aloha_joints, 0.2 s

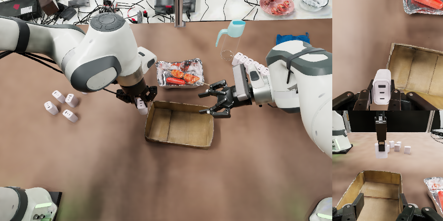R joints 111 42 -75 -144 126 97 -138, 362 -81 156, 1 90 -43, 100 -1 0, 64. L joints -26 5 -22 -132 2 138 -55, 351 135 171, 1 -4 -100, 9 -100 4, 29. Camera 7 0 782, 46 7 -89, 4 -100 -5
[-0.456, 0.091, -0.392, -2.304, 0.036, 2.413, -0.954, 0.33, 1.932, 0.729, -1.316, -2.518, 2.198, 1.695, -2.407, 0.72]

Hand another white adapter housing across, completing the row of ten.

[-0.544, 0.306, -0.400, -2.017, 0.159, 2.289, -1.072, 0.00, 1.919, 0.748, -1.264, -2.428, 2.215, 1.742, -2.367, 0.73]
